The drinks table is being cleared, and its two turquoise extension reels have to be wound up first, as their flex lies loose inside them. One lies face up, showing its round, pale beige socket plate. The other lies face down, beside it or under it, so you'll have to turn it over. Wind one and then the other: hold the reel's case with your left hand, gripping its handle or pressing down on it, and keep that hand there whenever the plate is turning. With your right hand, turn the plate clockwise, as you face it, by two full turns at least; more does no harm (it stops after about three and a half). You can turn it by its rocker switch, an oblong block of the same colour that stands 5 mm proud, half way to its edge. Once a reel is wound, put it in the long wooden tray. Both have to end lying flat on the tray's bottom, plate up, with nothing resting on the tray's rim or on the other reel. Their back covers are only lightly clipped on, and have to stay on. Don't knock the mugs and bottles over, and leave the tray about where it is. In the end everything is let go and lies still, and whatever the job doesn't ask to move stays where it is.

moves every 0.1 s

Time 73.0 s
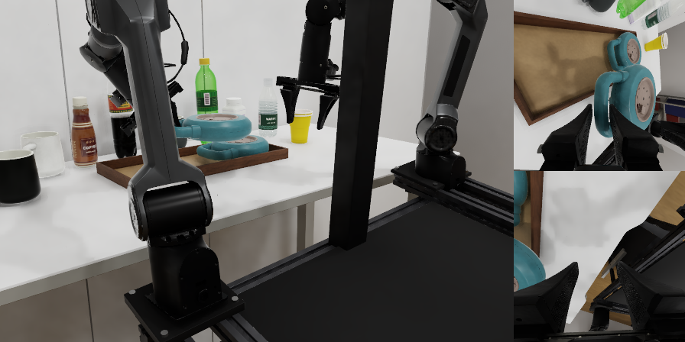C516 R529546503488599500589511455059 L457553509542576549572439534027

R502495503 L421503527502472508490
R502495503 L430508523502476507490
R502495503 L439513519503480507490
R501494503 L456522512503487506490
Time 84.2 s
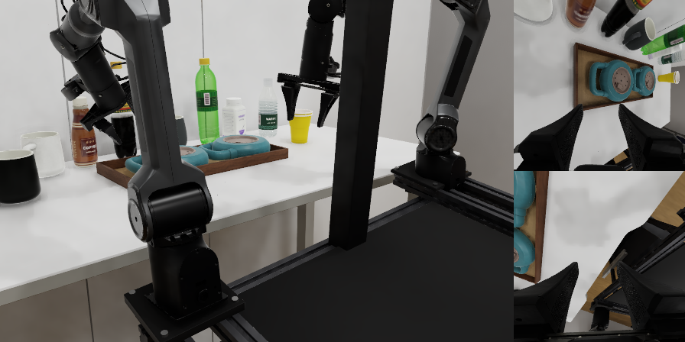C516 R529545504486599501589513456059 L437549500520580557563445554059

hold
hold
hold
hold
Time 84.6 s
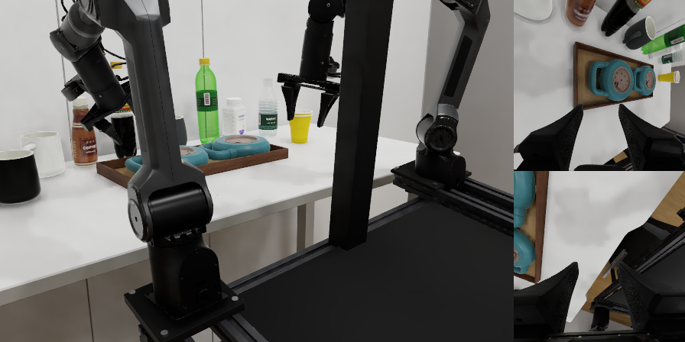C516 R529545504486599501589513456059 L438549500521580557563445554059

done
